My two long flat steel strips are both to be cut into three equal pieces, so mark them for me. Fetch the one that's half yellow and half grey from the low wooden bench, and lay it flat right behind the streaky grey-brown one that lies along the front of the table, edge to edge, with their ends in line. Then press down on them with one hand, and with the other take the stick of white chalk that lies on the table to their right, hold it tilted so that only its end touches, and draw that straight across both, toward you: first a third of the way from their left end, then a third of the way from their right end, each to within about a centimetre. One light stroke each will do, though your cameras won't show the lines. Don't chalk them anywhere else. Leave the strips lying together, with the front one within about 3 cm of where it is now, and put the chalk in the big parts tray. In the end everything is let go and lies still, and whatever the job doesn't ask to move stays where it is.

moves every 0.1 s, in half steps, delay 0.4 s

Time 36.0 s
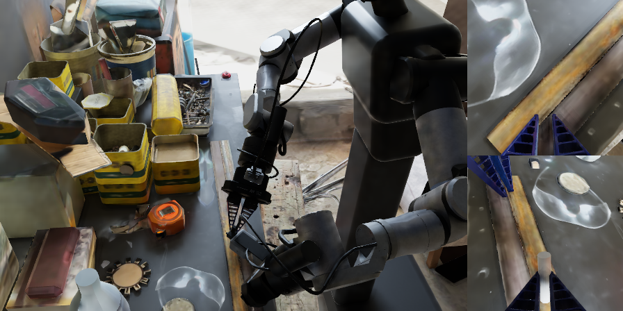C537 R502689420471551419405476519011e535631539 L506695385453580536560500580016e598634386

R512502503 L508508499
R514502503 L508508499
R514502503 L508508499
R512504503 L508508499
R510504503 L508508499
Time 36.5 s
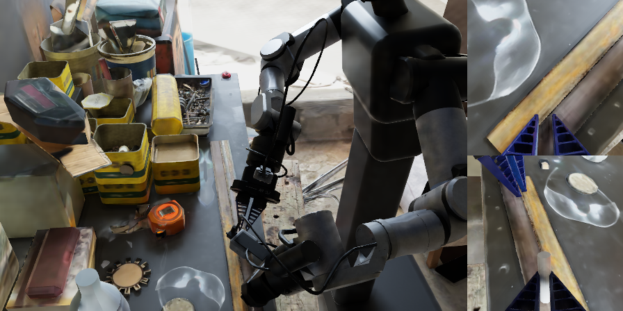C537 R507689421471551419405476519011e536634541 L506695385453580536560500580016e598634386

R512502503e496494502 L508508499
R512502503e496492502 L508508499
R506504502 L508508499
L508506499
L508506499
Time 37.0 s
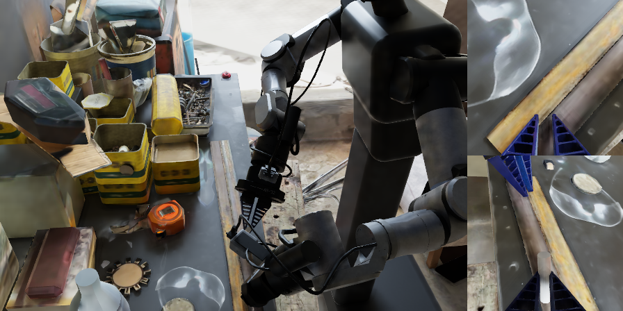C537 R510689421471550419405477519011e536635542 L506695385453580536560500580016e598634386

L508508499
L508508499
L508508499
L508510499
L508510499
R500490502 L508510499
R500478504 L508510499
R490462525 L508510499
R481450545 L508510499
R465464576 L508510499
R462480594500500502490 L508510499
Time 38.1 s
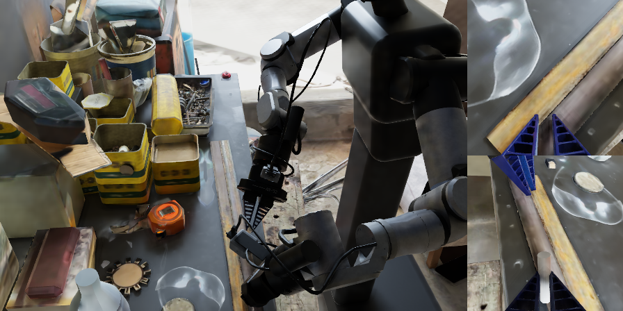C537 R511688422471551419405477519011e535633544 L506695385453581536560500580016e598634386

R457494607502500500490 L508510499
R463494604 L508510499
R461492606502500500490 L508510499
R461492606 L508510499
R462498590502498502490 L508508499
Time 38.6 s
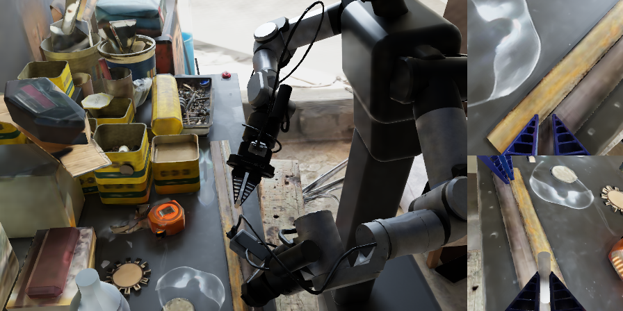C537 R503682440470552420405476520011e531626560 L506695385453581536560500580016e598634386

R465504576 L508508499
R475516546e506490524 L508508499
R476526527e505508508 L508508499
R489522507 L508508499
R492514499 L508508499
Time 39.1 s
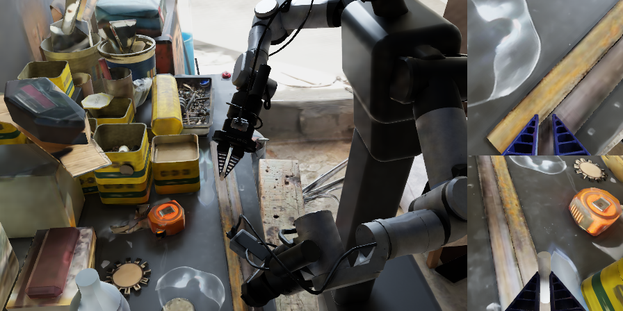C537 R493682466471553421405476519011e531616579 L506695385453581536560500580016e598634386

R500506496 L508506499
R500498494 L508506499
R502496494 L508506499
R502496494 L508508499
R502496494 L508508497
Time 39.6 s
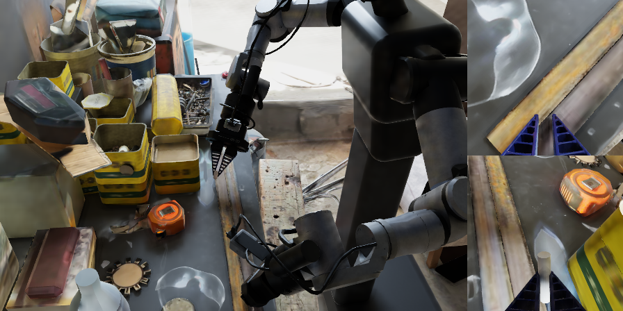C537 R489687472471554421405476519011e532615582 L506695385453581536560500580016e598634386

R500494494 L508508497
R500494494 L508510499
R500496496 L508510499
R502496496 L508510497
R502496496 L508510497
R500498496 L508510499
R500498496 L508510499
R500498496 L508510499
R502496496 L508510499
R502496496 L508510499
R500498496 L508510499
L508510499
L508508499
R502498496 L508508499
R502498496 L508508499
L508508499
L508508499
L508510499
L508510499
L508510499
L508508499
R500502500502500498490 L508508499
R500504500 L508508499
R500504500 L508508499
R500506502 L508508499
R498506502 L508508499
R496504502 L508508499
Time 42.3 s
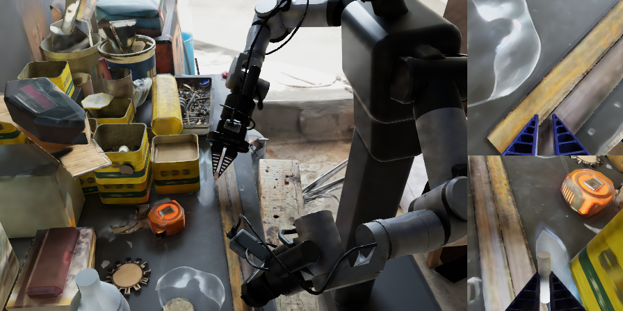C537 R489687471471554421405476519011e531615581 L506695385453580536560500580016e598634386

R498504502 L508508499
R500504500 L508508499
R500506500 L508508499
R498506502 L508508499
R496504502 L508508499
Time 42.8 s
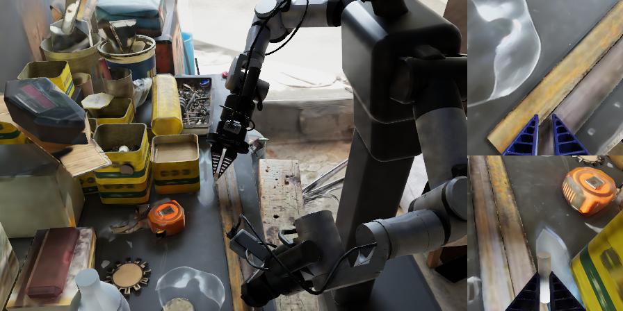C537 R489688471471554421405476519011e531615580 L506695385453580536560500580016e598634386

R498504502 L508508499
R500506502 L508508499
R500506502 L508508499
R500500500 L508508499
L508506499
